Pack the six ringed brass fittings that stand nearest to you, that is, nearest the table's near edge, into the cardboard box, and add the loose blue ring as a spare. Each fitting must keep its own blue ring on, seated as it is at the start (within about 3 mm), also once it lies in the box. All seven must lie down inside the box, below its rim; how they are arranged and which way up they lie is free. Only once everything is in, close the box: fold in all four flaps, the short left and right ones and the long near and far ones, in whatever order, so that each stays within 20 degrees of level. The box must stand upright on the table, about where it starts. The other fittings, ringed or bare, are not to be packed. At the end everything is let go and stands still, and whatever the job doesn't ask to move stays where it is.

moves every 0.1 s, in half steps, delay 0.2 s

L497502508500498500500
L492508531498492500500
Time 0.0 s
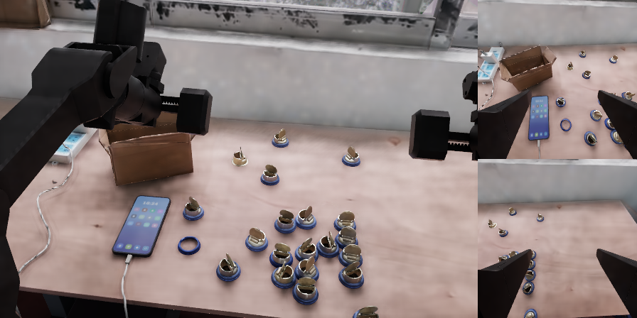C536 R580587376514565575598500481085 L468587398516563576598499480087

L484520563498484500500
L473532592498476500500
L466544611498470498500
L457556620498466498500
L451570619496466499500
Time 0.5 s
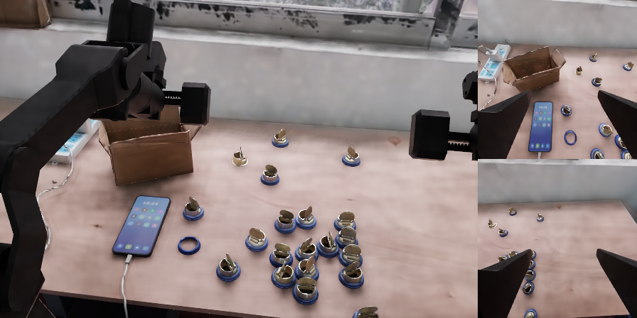C536 R580587376514565575598500481085 L464594415505565576600499495087

L448578614498466500500
L448578599500468500500
L454574583500472500500
L463560559500480500500
L476536535500488500500
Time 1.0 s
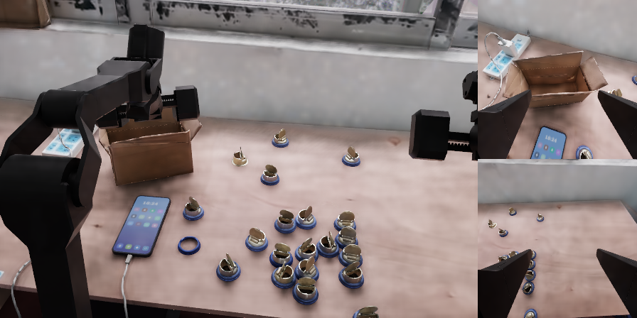C536 R580587376514565575598500481085 L451614440484567573597499523087

L492514515
hold
hold
hold
hold
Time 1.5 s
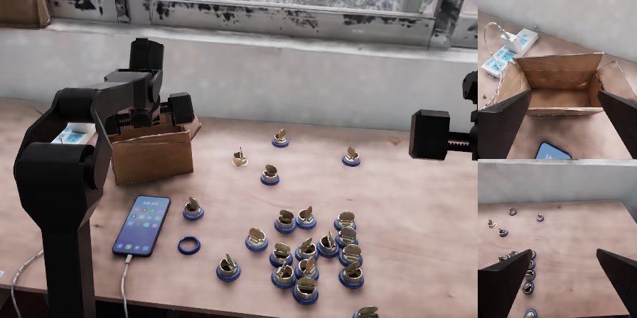C536 R580587376514565575598500481085 L448619445480567572596499528087

L498508502500498500475
L501520504500498500475
L501528504500498500464
L501530504500498500485
L502524500500498500481
L501520494
L504514487498500500495
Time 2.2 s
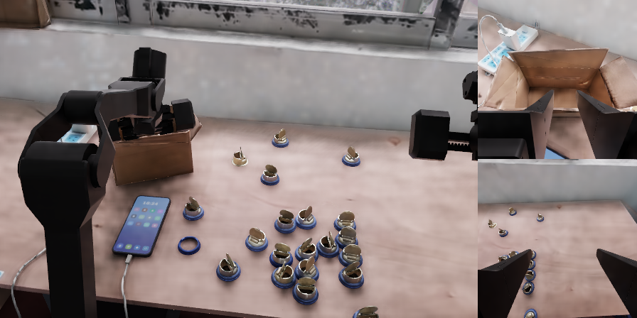C536 R580587376514565575598500481085 L448624445479567571596499530035

L504510485500500500505
L504512485
L506512485
L504514485
L504516483
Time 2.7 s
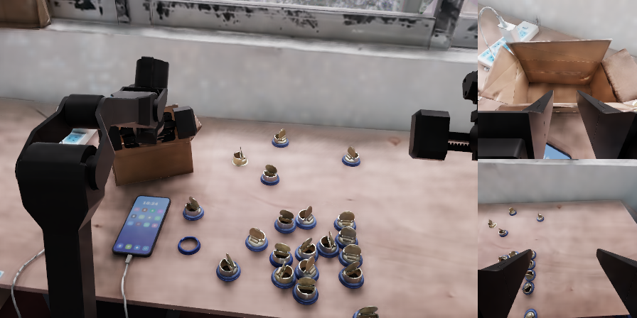C536 R580587376514565575598500481085 L449626443478566572595499530030

L504518485
L504522485
L504522487
L504524487
L507492479
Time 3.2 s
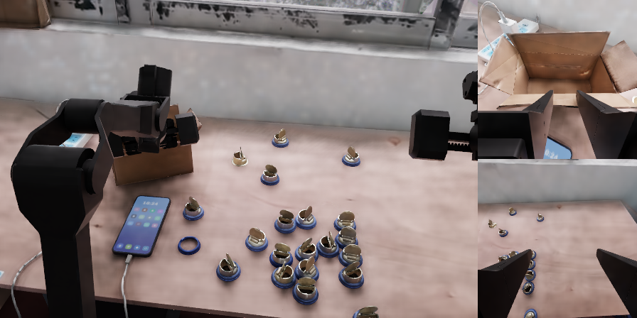C536 R580587376514565575598500481085 L450629439478565572595499530030

L512462468
L521446463496508502500
L531444462498514502500
L521472475498510502500
L509492491
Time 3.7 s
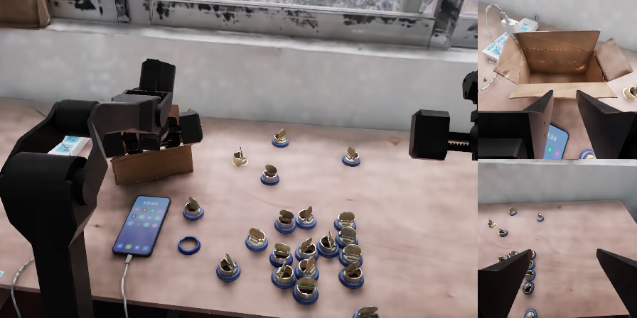C536 R580587376514565575598500481085 L454621432480567571597501526030

hold
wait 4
L512502496498506500500
L551508489498520502500
L604516475497538504500
L653522452495558507500
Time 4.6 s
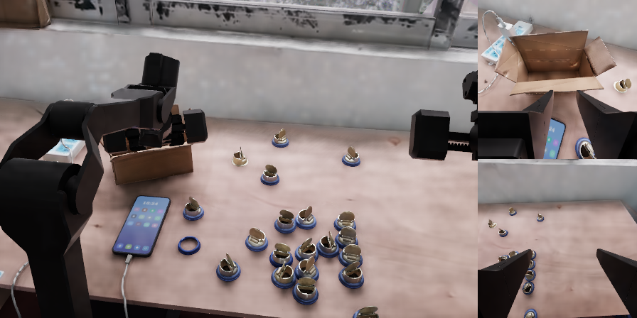C536 R580587376514565575598500481085 L459621430484568572598501520030

L684528424493572509500
L700532396496582513500
L703536365498590512500
L693536338500596512500
L674536316502598512500
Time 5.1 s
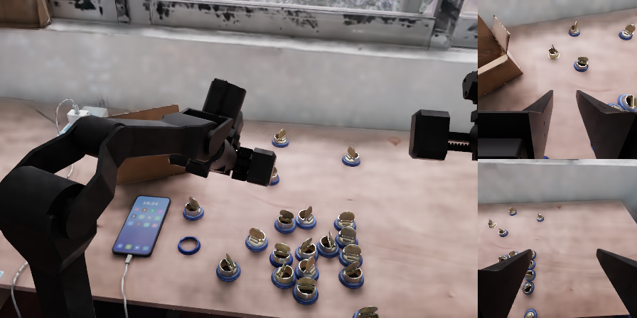C536 R580587376514565575598500481085 L503627410524571566590509458030

L647534306504594512500
L614530306505588507500
L582528320505578505500
L555522346504566503500
L533516383504550501500
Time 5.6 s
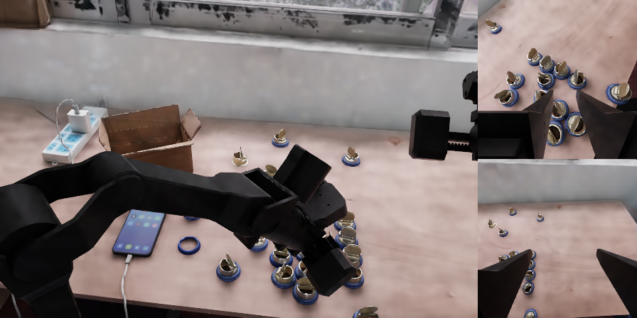C536 R580587376514565575598500481085 L538635364560573533532516407030

L515510430502530502500
L507504473502512500500
L501500496
hold
hold
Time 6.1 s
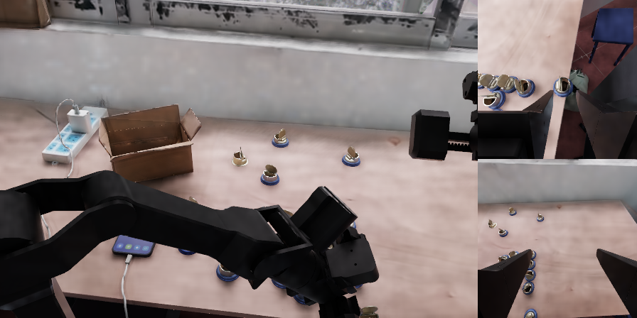C536 R580587376514565575598500481085 L542638348566573519509518402030

hold
L506508503
L513516508
L517520510500498500494
L518520512500498500494
L517520510
